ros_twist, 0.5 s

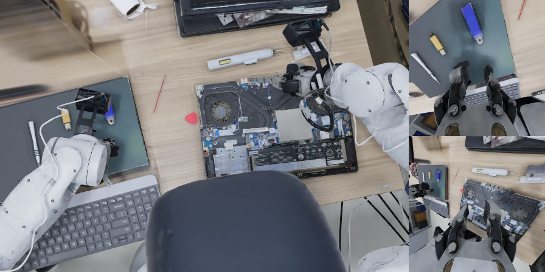R 409 -205 192, 40 47 -79, 21 -88 -42, 35. L 369 206 77, 28 -4 -96, -35 -94 -6, 31. Camera 158 8 1216, 16 -3 -99, -19 -98 0

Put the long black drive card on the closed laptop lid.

right_twist: {linear: {x: 0.000, y: 0.000, z: 0.000}, angular: {x: 0.00, y: 0.00, z: 0.00}}
right_gripper: {position: 0.035}
left_twist: {linear: {x: -0.194, y: -0.176, z: 0.002}, angular: {x: 0.18, y: 0.23, z: -0.97}}
left_gripper: {position: 0.037}
